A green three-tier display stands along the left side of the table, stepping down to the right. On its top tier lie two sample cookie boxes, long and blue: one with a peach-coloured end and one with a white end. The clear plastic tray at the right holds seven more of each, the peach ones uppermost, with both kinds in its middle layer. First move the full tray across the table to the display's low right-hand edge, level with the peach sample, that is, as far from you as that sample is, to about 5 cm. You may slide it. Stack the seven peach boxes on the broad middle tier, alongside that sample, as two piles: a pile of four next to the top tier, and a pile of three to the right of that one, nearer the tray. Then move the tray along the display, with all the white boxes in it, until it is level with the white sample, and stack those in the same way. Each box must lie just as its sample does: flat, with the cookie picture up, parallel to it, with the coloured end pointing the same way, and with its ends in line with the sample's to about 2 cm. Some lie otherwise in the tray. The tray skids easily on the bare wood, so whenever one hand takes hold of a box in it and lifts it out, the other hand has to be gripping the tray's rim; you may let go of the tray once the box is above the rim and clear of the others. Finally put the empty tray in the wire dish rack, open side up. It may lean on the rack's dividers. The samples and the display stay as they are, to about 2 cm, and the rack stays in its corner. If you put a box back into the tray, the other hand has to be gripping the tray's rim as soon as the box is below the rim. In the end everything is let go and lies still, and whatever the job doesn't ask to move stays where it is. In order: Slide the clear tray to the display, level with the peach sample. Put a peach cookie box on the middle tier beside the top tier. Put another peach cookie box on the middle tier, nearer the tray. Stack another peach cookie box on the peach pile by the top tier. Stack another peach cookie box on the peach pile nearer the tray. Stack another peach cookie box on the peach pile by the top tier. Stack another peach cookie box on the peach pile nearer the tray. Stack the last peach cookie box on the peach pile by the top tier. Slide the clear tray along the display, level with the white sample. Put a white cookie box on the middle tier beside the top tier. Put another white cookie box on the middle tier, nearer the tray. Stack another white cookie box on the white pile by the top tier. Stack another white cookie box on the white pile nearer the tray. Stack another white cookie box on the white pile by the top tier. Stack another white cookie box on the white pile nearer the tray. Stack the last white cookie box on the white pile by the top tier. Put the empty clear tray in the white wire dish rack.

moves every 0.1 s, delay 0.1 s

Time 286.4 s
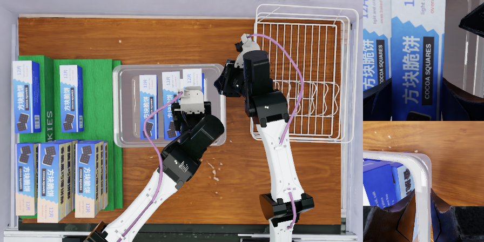C591 R531718277464582545592540502017 L511713258504572569599491504054

R501503502 L502488498
R501503502 L501478496
R501503502 L498466497500502498490
R501503502 L495454499500503498490
R501503502 L483452501500505496490
R501503502 L470458503499506496490
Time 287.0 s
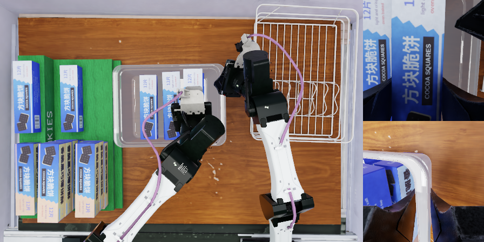C591 R531718277464582545592540502017 L512706257507572570599488502054

R501503502 L457473501497507499490
R501503502 L448477503497507500490
R501503502 L448480504499507502490
R501503502 L453481503500508503490
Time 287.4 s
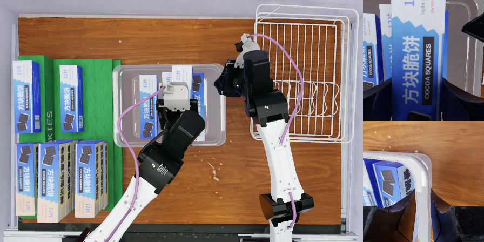C591 R531718278464582545592540502017 L498702258509575565599488500054

R501503502 L458480505503507505490
R501503502 L459479507504506507490
R501503502 L457480508506504509490
R501503502 L454481509506502510490
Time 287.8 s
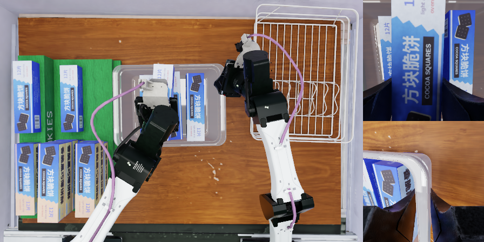C591 R531718278464582545592540502017 L486701259507576565600494496054

R501503502 L451482508506501508490
R501504502 L449481509507499507490
R501503502 L448480509507499503490
R501503502 L449479509507499501490
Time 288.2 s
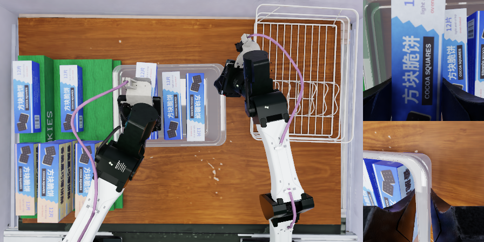C591 R531718278464582545592540502017 L472700259501576565600502496054

R501503502 L451479509507499498490
R501503502 L454480509507500496490
R501503502 L457483508506501494490
R501503502 L458485507505502494490
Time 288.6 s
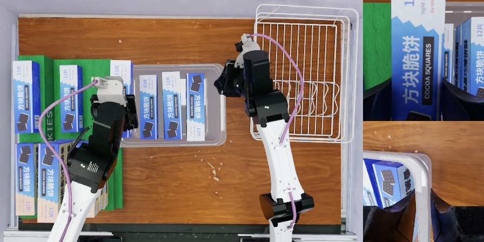C591 R531718278464582545592540502017 L457698261499574567600500501054

R501503502 L459488508505503494490
R501503502 L459491508504503495490
R501503502 L462498509504503497490
R501503502 L465503509504502499490
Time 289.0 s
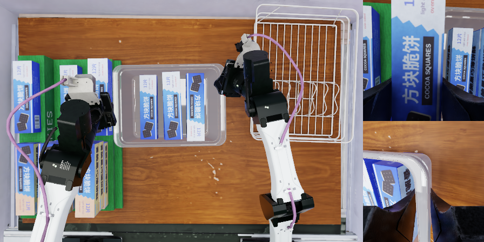C591 R531718278464581545592540502017 L443699262500574567600496504054

R501503501 L473513509504502502490
R501503502 L480516509504503504490
R501503502 L488510509504503504490
R501503502 L493509509505503504490
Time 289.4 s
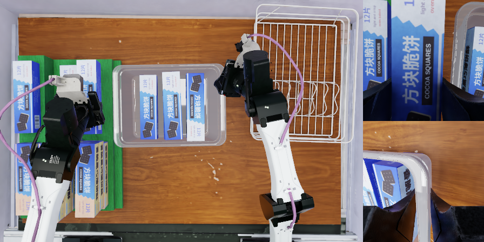C591 R531718278464581545592540502017 L436707262499575566600499504054

R501503502 L495509509505502503490
R501503502 L495513507504501503490
R501503502 L496511506503501503490
R501503501 L495504508504500502490
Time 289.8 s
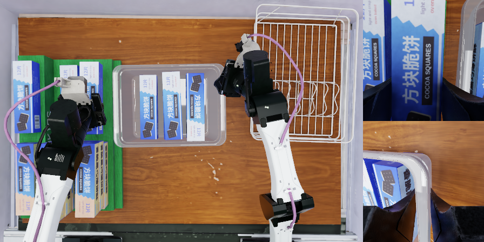C591 R531718278464581545592540502017 L436712262498575566600500503054

R501504501 L495502509504500502490
R501503502 L496503508504500501490
R501503501 L496505506503501501490
R501503501 L496507504
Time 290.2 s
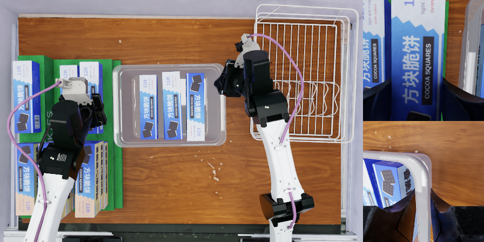C591 R531718278463581545592540502017 L435714262498574568600501503054

R501504501 L496507505
R501504501 L497503506
R501504501 L497500507503501501490
R501503501 L497497507503501501490
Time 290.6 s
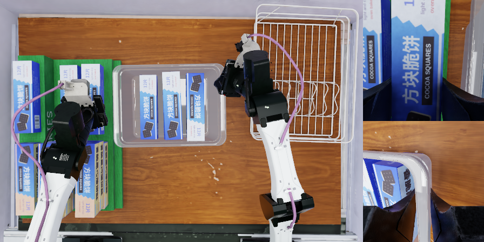C591 R531718278463581545592540502017 L435716261498574567600501503054

R501503501 L496498506
R501504501 L496498505
R501504501 L496498505
R501503501 L497498505
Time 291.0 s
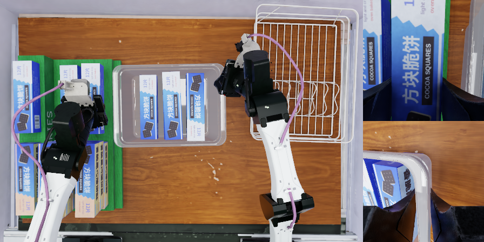C591 R531718278463581545592540502017 L435716262498573568600501502054

R501504501 L498498504
R501504501 L499499503
R501503501 L499500502
R501504501 L499500502
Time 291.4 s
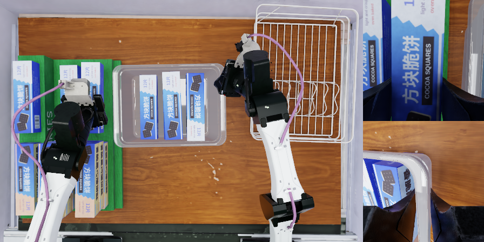C591 R531718278463581545592540503017 L435716263498572569600502501054

R501503501
R501503501
R501503501
R501504501
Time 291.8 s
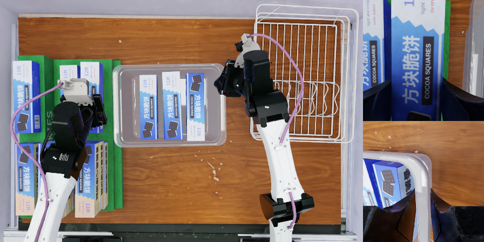C591 R531718278463581545592540503017 L435716263497572569600502502054

R501503501
R501503501 L500507503
R501503501 L500515504500499500490
R501503501 L500525504
R501503501 L500533503
R501503501 L500536497
R501503501 L500537494
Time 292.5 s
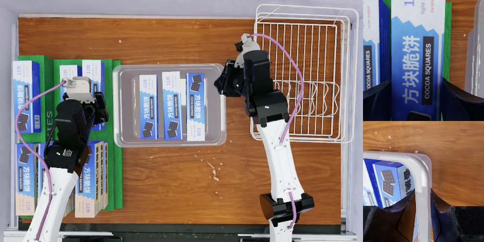C591 R531718278463581545592540503017 L435722265497572570600502502054

R501503501 L500529493
R501503501 L500521495
R501503501 L500513496500499500514
R501503501 L499509496500499500514
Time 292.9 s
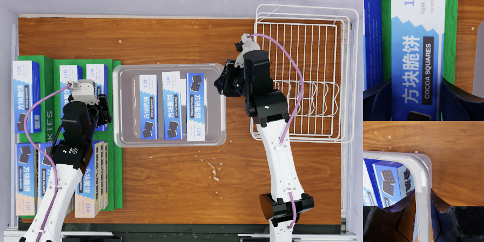C591 R531718278463581545592540503017 L435728264497572570600502502054

R501503501 L499508495499499500514
R501503501 L499511493
R501503501 L499513490496499500500
R501503501 L499513489495499500500
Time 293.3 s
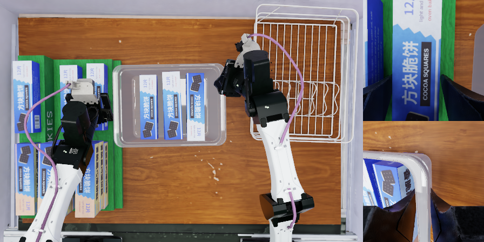C591 R531718278463581545592540503017 L435727265498569572600501502067

R501503501 L499513489495499500500
R501503501 L499500489496499500500
R501503501 L499487489497499500500
R501503501 L499472489
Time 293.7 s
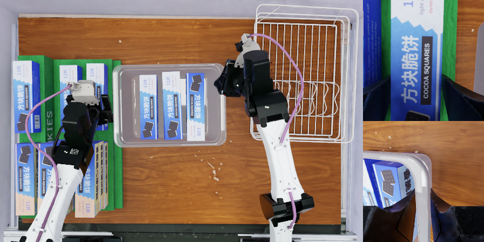C591 R531718278463581545592540503017 L435729263497571570600502502067

R501503501 L499458490
R501503501 L500443494
R501503501 L501432499503499499500
R501504501 L507430501503500497500
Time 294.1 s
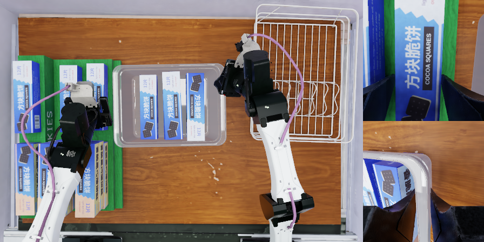C591 R531718278463581545592540503017 L434722262497574567600502502067

R501503501 L513436498502501495500
R501503501 L523445495500502491500
R501503501 L531452493498503487500
R501503501 L542458492497504486500
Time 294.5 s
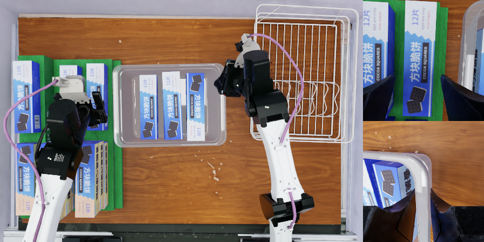C591 R531718278463581545592540503017 L436708264499573568600498504067

R501503501 L551462492497506487500
R501503501 L556473491495505491500
R501503501 L557484490493505494500
R501503501 L555495490491503498500
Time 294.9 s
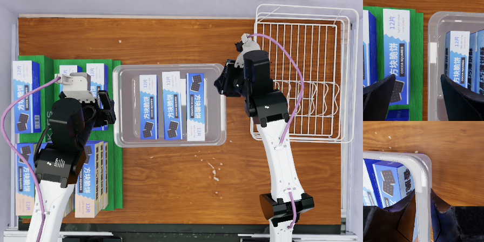C591 R531718278463581545592540503017 L449698263508573568599489499067

R501503501 L551503490490501502500
R501503501 L547508490490499504500
R501503501 L544508491491498506500
R501503501 L542509491492497506500
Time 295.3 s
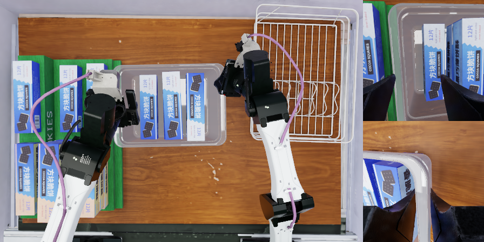C591 R531718278463581545592540503017 L465700262509578562600491497067

R501503501 L540510491492497506500
R501503501 L539512489493496505500
R501503501 L539513488493496505500
R501503501 L539512487495495505500
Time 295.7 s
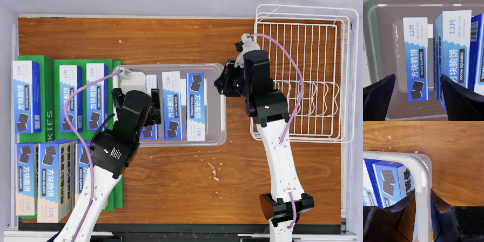C591 R531718278463581545592540503017 L478705261505582557600495499067

R501503501 L537509489496495505500
R501503501 L527505490497496504500
R501503501 L522503492498496504500
R501503501 L516502494499496504500
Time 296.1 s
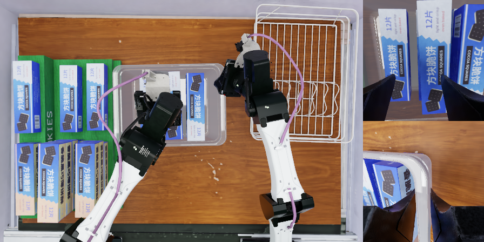C591 R531718278463581545592540503017 L489708260501583555600498500067

R501503501 L515500496500496504500
R501503501 L516501494500497504500
R501503501 L513501493500498504500
R501503501 L508502492499498503500
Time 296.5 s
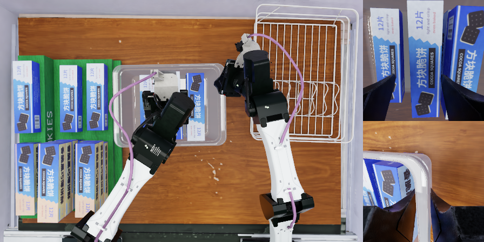C591 R531718278463581545592540503017 L493710260498583556600500503067

R501503501 L503503493499498503500
R501503501 L501504494
R501503501 L501507494
R501503501 L502510494
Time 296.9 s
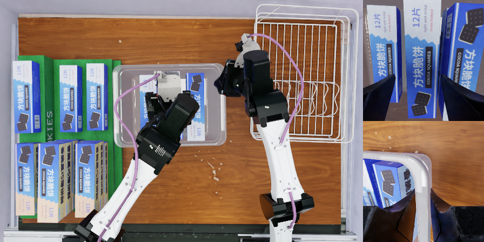C591 R531718278463581545592540503017 L493711260496583556600501504067

R501503501 L502507494
R501503501 L504499496
R501503500 L505494498
R501503501 L504493497
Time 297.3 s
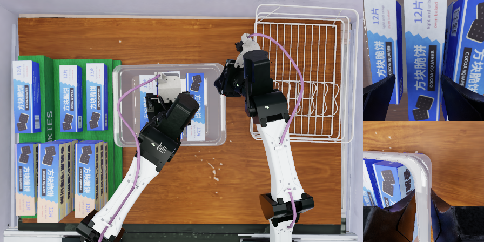C591 R531718278463581545592540503017 L493714259495584554600503505067

R501503501 L504494497
R501503501 L504494497
R501503500 L504494496
R501503501 L503494497
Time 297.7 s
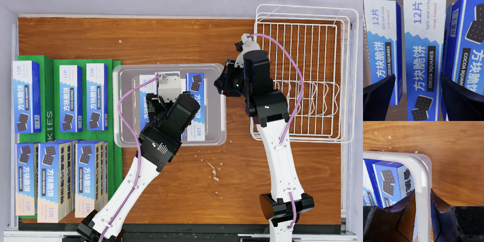C591 R531718278463581545592540503017 L494714259495584555600503505067

R501503500 L501495498
R501503500 L499495499
R501503501 L498495500
R501503500 L498495500
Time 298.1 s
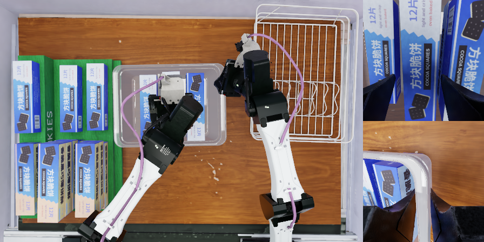C591 R531718278463581545592540503017 L494714259495583555600503505067

R501503500 L498495499
R501503500 L498495500
R501503500 L498495500
R501503500 L499495500
R501504500 L499495501
R501503500 L499495501
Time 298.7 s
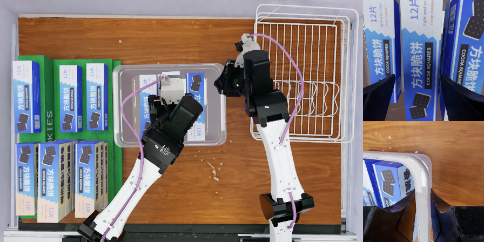C591 R531718278463581545592540503017 L494714258494584554600504505067

R501503500 L500495501
R501503500 L500495501
R501503500 L500495501
R501503500 L500496501
R501504500 L500498501
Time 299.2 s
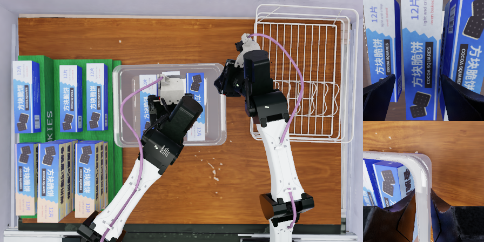C591 R531718278463581545592540503017 L494713258495583555600503505067

R501504500
R501503500
R501503500
R501503500 L502510503
R501503500 L504518505
R501503500 L504527504
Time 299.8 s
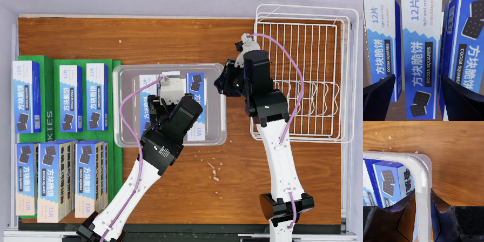C591 R531718278463581545592540503017 L494713258495583556600503505067

R501503500 L503535503
R501503500 L500538500
R501503500 L500529501
R501503500 L501516503502499499460
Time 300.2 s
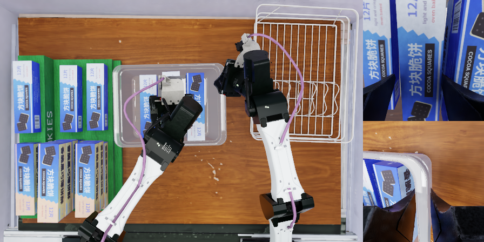C591 R531718278463581546592540503017 L494722258494584554600505505067

R501503500 L502508503502500499460
R501503500 L501505502502500499460
R501503500 L501504502501500499460
R501503500 L501505502501500499460
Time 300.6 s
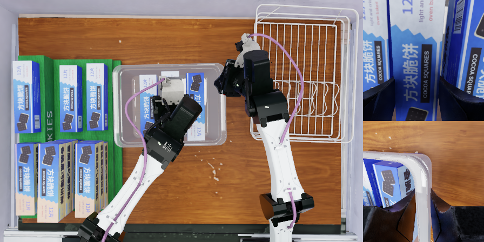C591 R531718278463581546592540503017 L494723258494583555600504505051

R501503500 L501505502501500499460
R501503500 L500494499
R501503500 L498483497
R501503500 L493472496499500500490
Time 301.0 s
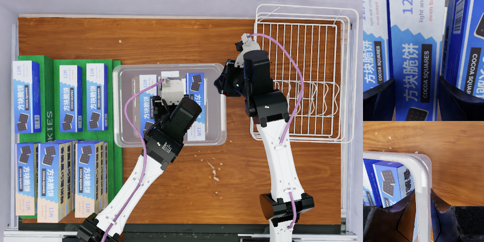C591 R531718278463581546592540503017 L494723258495583555600503505051

R501503500 L487460496498500499490
R501503500 L476455497497501499490
R501503500 L466458499496501500490
R501503500 L457464497495502502490
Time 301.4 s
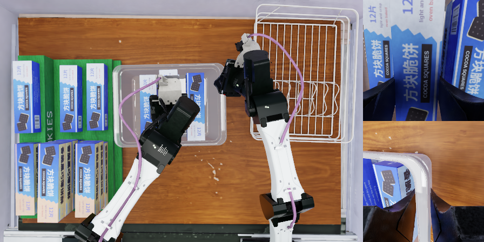C591 R531718278463581546592540503017 L491713259496583555600502506051

R501503500 L455468496495504504490
R501503500 L458471495496506505490
R501503500 L461469494498507505490
R501503500 L462468497500508505490
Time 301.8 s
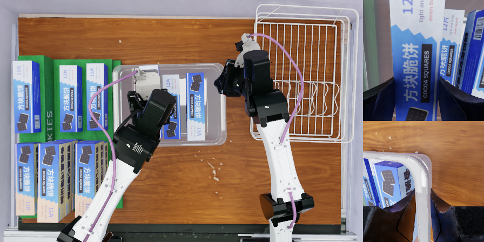C591 R531718278463581546592540503017 L477706260493585553600505505051

R501503500 L461468499501507505490
R501503500 L459473501501507505490
R501503500 L457480502500506505490
R501503500 L456487503499506504490
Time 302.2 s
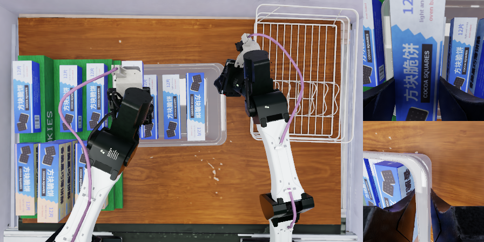C591 R531718278463581546592540503017 L465696262492582557600508503052

R501503500 L456493504499505503490
R501503500 L456498505499505502490
R501503500 L458500508500505500490
R501503500 L460501511501505498490
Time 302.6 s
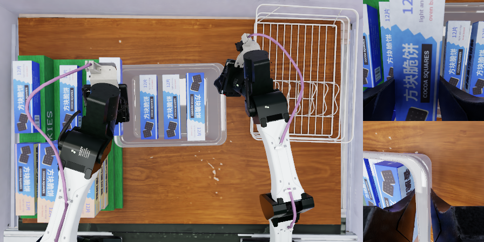C591 R531718278463581546592540503017 L450695263489582556599511502052

R501503500 L461501512502504497490
R501503500 L462502511502504497490
R501503500 L462503510502504497490
R501503500 L462503507502504496490
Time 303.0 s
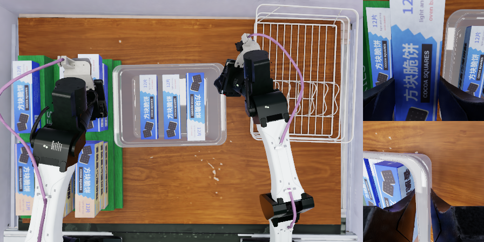C591 R531718278463581546592540503017 L436696266490583555600509504052

R501503500 L462503506502504495490
R501503500 L462502502501504495490
R501503500 L465501501501504495490
R501503500 L477500500501505496490
